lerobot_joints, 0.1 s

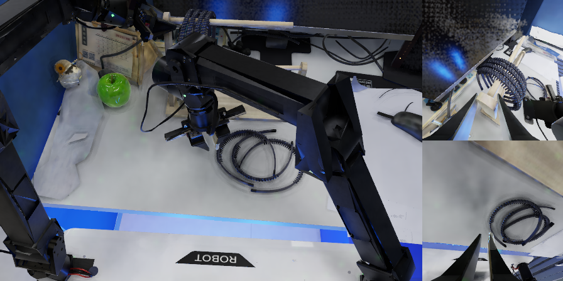R joints 53 132 120 -85 3 30, 262 21 64, -8 -14 -99, 38 -92 10, 13. L joints -7 104 92 -33 45 30, 460 125 223, 38 -78 -50, -86 -50 12, 33. Camera -114 -7 704, 52 4 -85, 6 -100 -1
{"right_j1.pos": 53.1, "right_j2.pos": 131.8, "right_j3.pos": 119.9, "right_j4.pos": -85.4, "right_j5.pos": 3.0, "right_j6.pos": 29.8, "right_grip.pos": 15, "left_j1.pos": -7.2, "left_j2.pos": 104.3, "left_j3.pos": 92.2, "left_j4.pos": -32.7, "left_j5.pos": 45.4, "left_j6.pos": 30.3, "left_grip.pos": 38}

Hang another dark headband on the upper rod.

{"right_j1.pos": 53.0, "right_j2.pos": 132.0, "right_j3.pos": 120.1, "right_j4.pos": -87.0, "right_j5.pos": 3.4, "right_j6.pos": 29.8, "right_grip.pos": 16, "left_j1.pos": -7.2, "left_j2.pos": 104.3, "left_j3.pos": 92.2, "left_j4.pos": -32.7, "left_j5.pos": 45.4, "left_j6.pos": 30.3, "left_grip.pos": 28}
